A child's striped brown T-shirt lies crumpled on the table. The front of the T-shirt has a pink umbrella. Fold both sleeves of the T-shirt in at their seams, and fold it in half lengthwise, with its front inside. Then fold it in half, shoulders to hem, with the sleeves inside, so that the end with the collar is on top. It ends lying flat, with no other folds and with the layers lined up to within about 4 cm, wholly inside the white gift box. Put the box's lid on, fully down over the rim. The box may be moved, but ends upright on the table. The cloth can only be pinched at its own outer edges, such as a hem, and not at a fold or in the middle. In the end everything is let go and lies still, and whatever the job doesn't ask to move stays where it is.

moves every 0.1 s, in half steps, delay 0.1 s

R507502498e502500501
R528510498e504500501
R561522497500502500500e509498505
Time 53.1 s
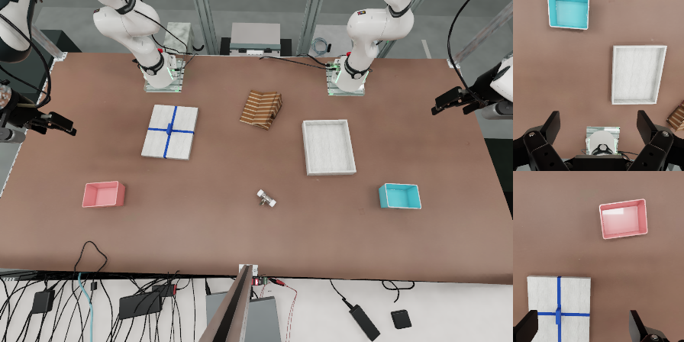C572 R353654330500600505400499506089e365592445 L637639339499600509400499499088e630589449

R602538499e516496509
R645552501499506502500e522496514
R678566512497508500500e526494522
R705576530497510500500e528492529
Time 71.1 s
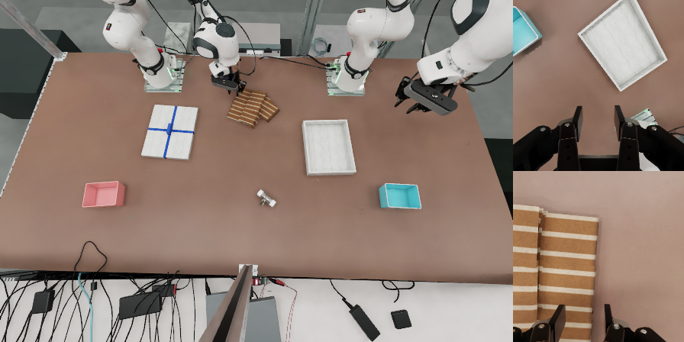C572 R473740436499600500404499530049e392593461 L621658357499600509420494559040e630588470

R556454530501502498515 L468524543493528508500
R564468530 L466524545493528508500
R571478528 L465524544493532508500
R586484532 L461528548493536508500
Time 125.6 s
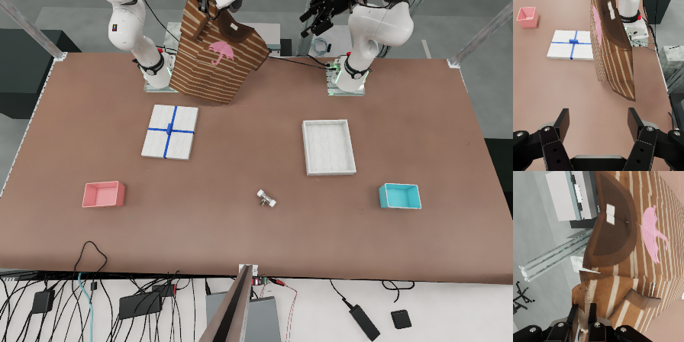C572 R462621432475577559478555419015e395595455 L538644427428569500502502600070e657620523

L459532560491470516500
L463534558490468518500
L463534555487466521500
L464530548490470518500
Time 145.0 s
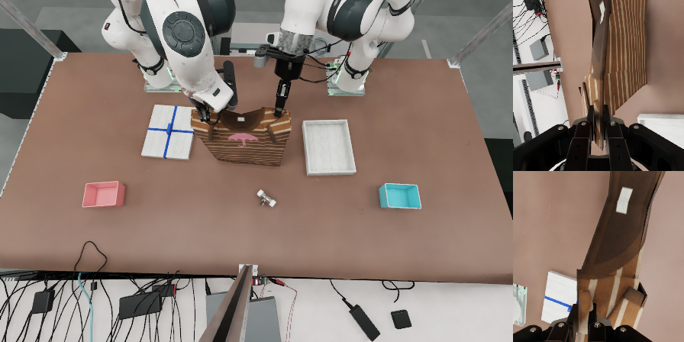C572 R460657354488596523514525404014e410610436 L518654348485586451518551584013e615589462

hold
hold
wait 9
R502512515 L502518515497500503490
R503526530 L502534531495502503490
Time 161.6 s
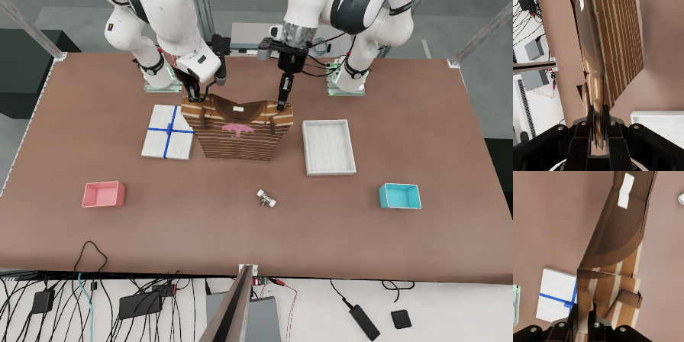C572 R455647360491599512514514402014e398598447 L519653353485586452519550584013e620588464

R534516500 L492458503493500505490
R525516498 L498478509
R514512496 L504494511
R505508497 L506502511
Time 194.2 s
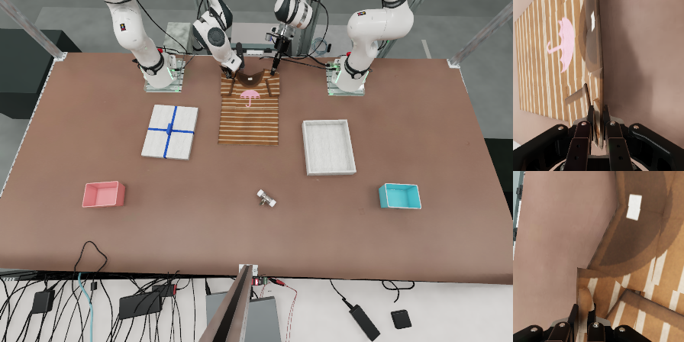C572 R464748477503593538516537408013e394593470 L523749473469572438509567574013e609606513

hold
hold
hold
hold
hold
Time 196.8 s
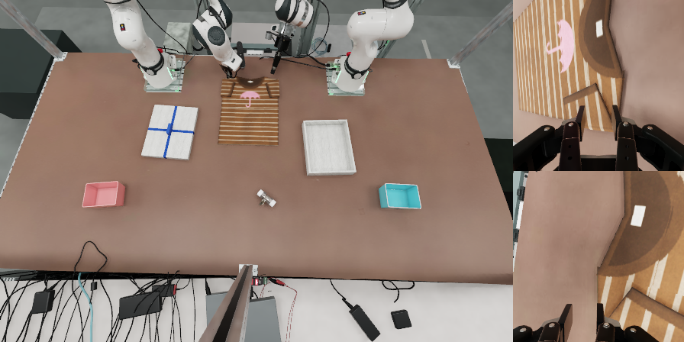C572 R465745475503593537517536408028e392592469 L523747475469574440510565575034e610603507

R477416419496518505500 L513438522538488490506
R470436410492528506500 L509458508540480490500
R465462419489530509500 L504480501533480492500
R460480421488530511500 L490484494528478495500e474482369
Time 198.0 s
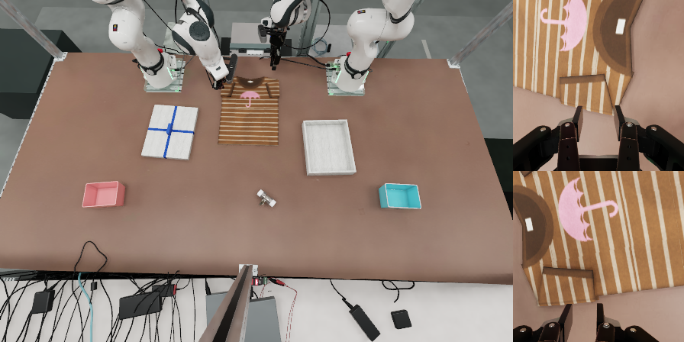C572 R459729438508598519476520405028e370589461 L523735471491594468485530594040e607592455

R468480411484532512500 L450460478520472504500
R463480412485534514500 L449460474521470503500
R463482418485532514500 L450460472520472504500
R457480418485532514500 L447460470520472504500
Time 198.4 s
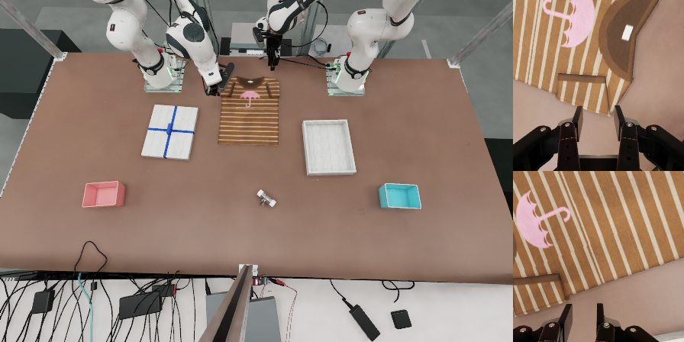C572 R455726424507599511459513410028e367589461 L520733469497598478473520594040e607593445

R453480417483534514500 L448458468520470504500
R454482425484532512500 L450458469520472504500
R448480426488530511528 L450458469517472504500
R441480428491530511528 L451458471517474504500
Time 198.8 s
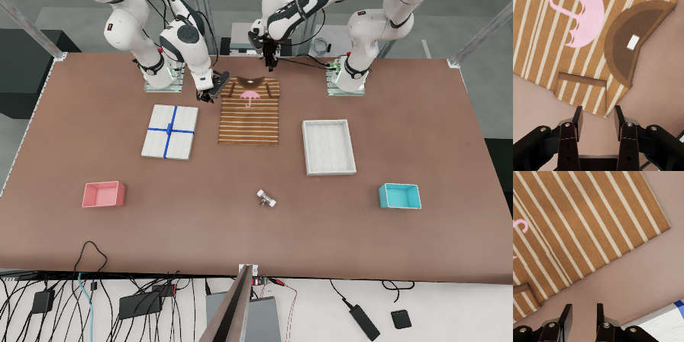C572 R450723412504600504444505417029e365589462 L518730466500599489460511591040e608595438

R435480422492532509526 L451458471517474504500
R449484443495524509513 L456462475512480505500
R445486444496522507500 L457466476508484507500
R438486443498524506500 L460468479505488507500
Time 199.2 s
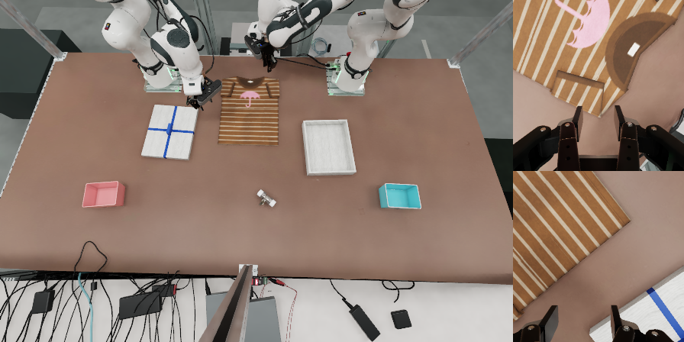C572 R442721403503600501433503426056e362589463 L515728464503600498451503587040e609598432

R426484436498528506500 L462468477503488505500
R437486448498522506500 L463468478500490506500
R433484449498522506500 L463468478499492507500
R429484451498524506500 L465470480498494506500
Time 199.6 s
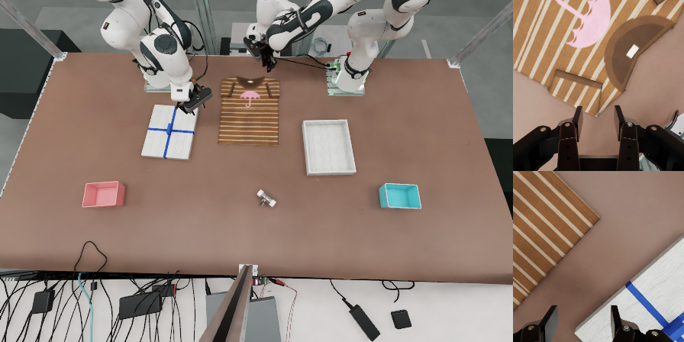C572 R434719395503600501424503435056e359589463 L514728464503600501448500586040e609599430

R420484446498526506500 L467472480496494507500
R433488458499520507500 L467472480496494507500
R429486457499522507500 L467472480496494507500
R425486456499522507500 L470474482496496507500
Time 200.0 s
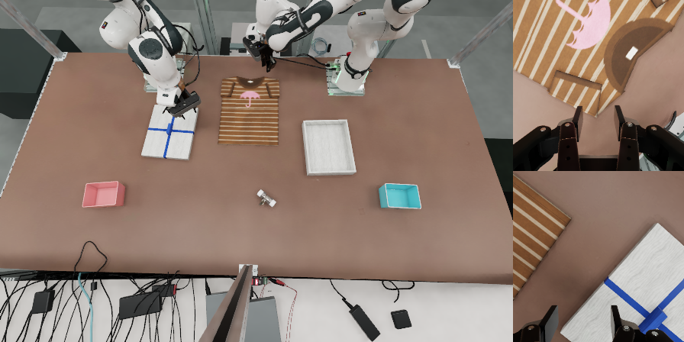C572 R425718388503600501417503444056e356589465 L513727463502600502447500585040e609599429

R414486449499526507500 L481480489496496505500
R429488460498520506500 L491488495
R426488460498522506500 L501496498
R424486460499522507500
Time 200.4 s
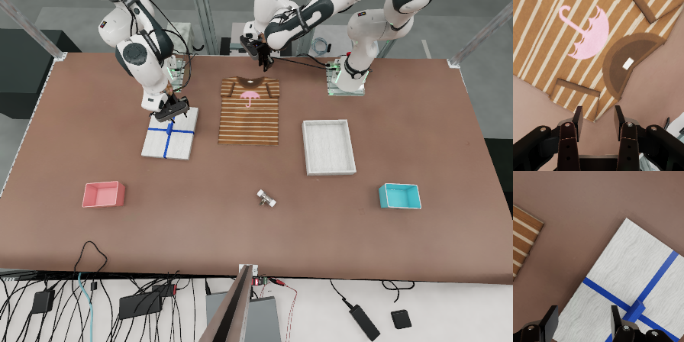C572 R415716382503600501412503453056e354589466 L510724461500600501446499584040e609599429

R413486454499526507500 L504502498
R428488461499520507500 L503504497
R431488461499520507500 L503504497
R438490467499518507500 L503504497
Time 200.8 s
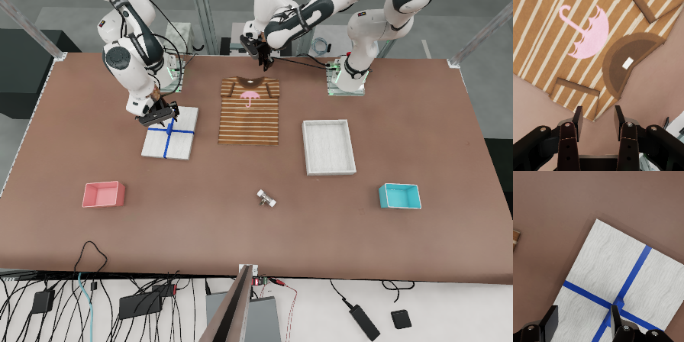C572 R406714376504600500407504463056e353589467 L510724461500600501446499584040e609599429

R443490469501516508500 L503504497
R446492471501516508500 L503504497
R450494475501514508500 L501504496
R459496480499510510500 L501502496
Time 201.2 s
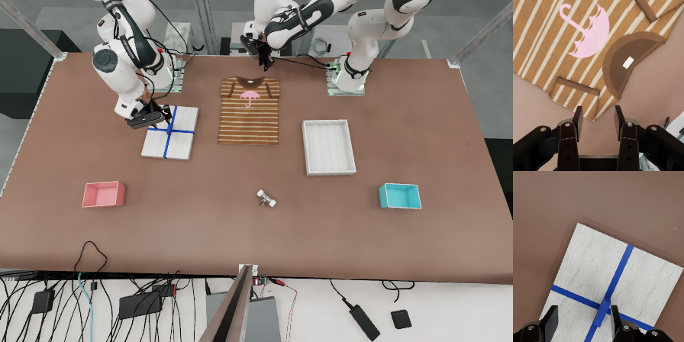C572 R399713372504600500405504470056e352590467 L510724462500600501446499584040e609599429

R463498481499508510500 L498502496
R466500484499508510500 L498500496
R466500484501508508500 L498500496
R465500483501508508500 L497500497
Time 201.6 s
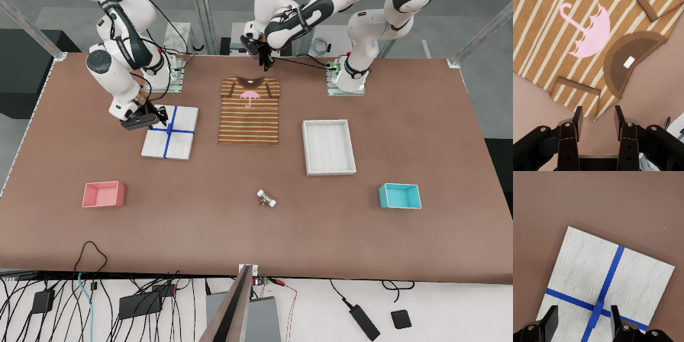C572 R396712370504600500404504474056e352590468 L511724461501600501446500584040e609598430

R465500483501508508500
R469500484502506510500
R474502488502504510500
R479502490502502510500
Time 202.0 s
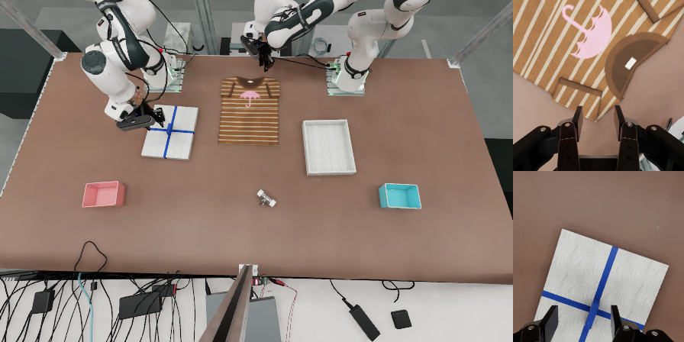C572 R394711369504600500403504477056e351590468 L510724461500600500446500584040e609598430

R481504491502502510500
R482506493502502510500
R482506493501502508500
R487506491501502508500
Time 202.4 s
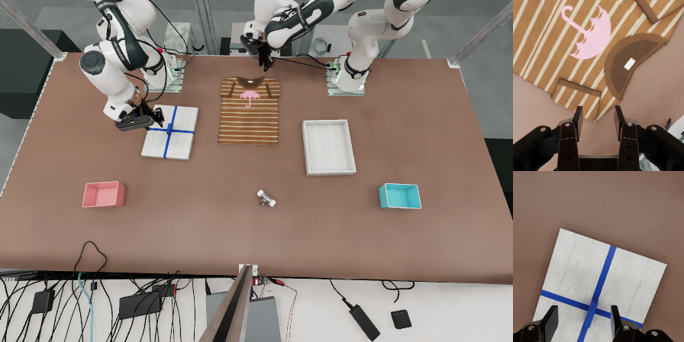C572 R393711369504600500403503477056e351590468 L510724461500600500446500584040e609598431

R491506492499502507500
R497506495
R501504496
R504502498
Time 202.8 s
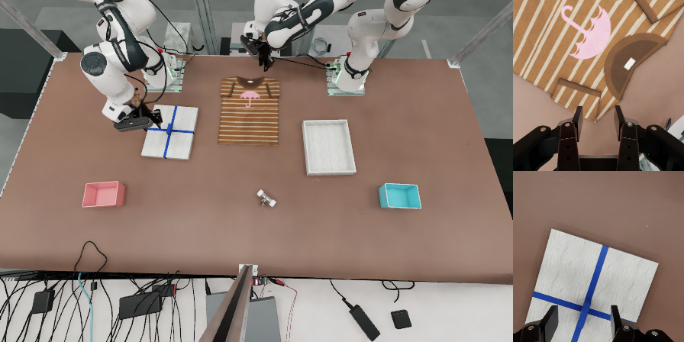C572 R391712368500600500402500478056e352590467 L510724461500600500446500584040e609598431

R506500500
R506500500
R504498501
hold
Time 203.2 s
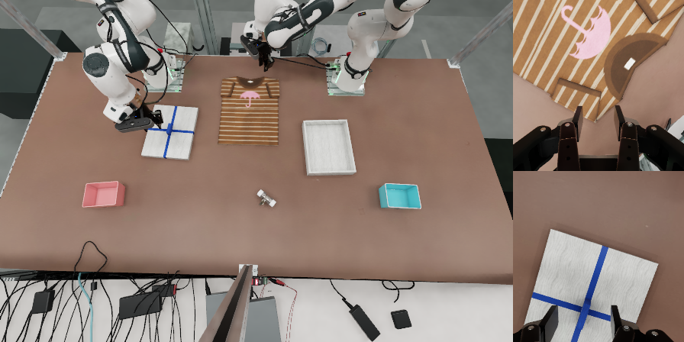C572 R391712368500600500402500478056e353589466 L510724461500600500446500584040e609598430

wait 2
L497500500e498502496
L490502499504496498500e492506493
L479502497507488498500e482510490
L464502495511480496500e472516486
L450502496515474495500e459522483
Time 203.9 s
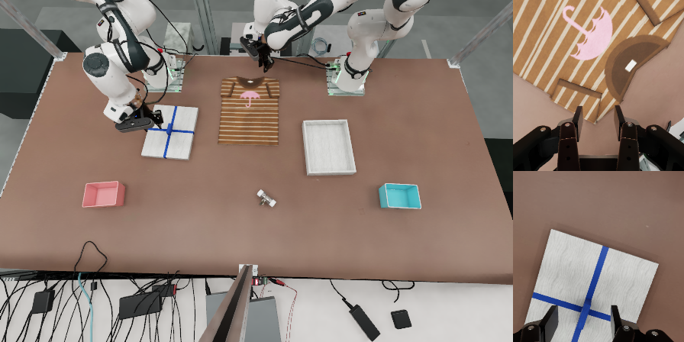C572 R391712368500600500402500478056e353589466 L509725460500600500443500582040e608599430

L437506496519468493500e448528481
L430514495521462491500e436536479
L424524492523458488500e426542478
L423536491523454486500e418550479
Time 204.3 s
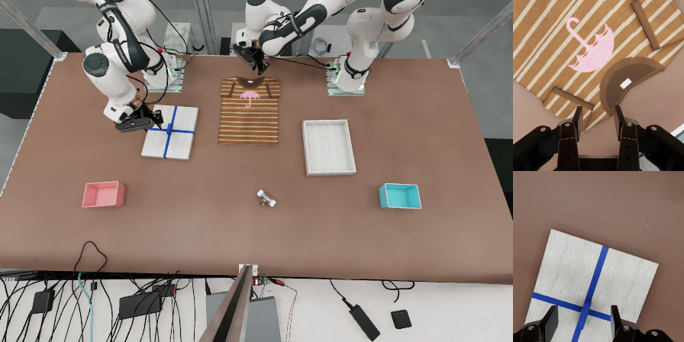C572 R391712368500600500402500478056e353589466 L501726456501600505430497572040e602601431

L421548487523452483500e409558482
L422560483520450480500e403564487
L423570476517450480500e398568496
L424574471513450479500e396570507
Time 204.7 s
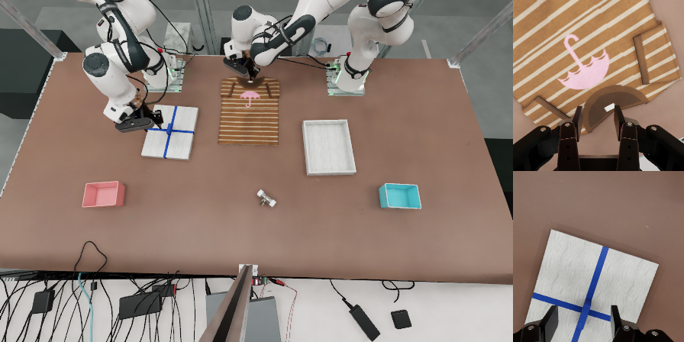C572 R391712367500600500402500478056e353589466 L489730451502599511414496551040e591605432

L425574467507452480500e396570519
L425570464503454481500e400568530
L424560463498456485500e405566542
L424550463495460488500e413564549
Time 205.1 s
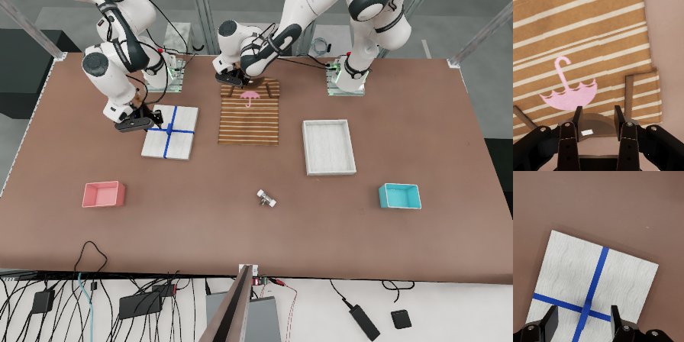C572 R391712367500600500402500478056e353589466 L476737443503599512404499528040e579611437

R500502503 L427540465492464491500e420560555
R500502503 L428530470491470492500e429558555
R500502503 L434522475491474495500e437554554
R500502503 L441518483491478495500e444550549
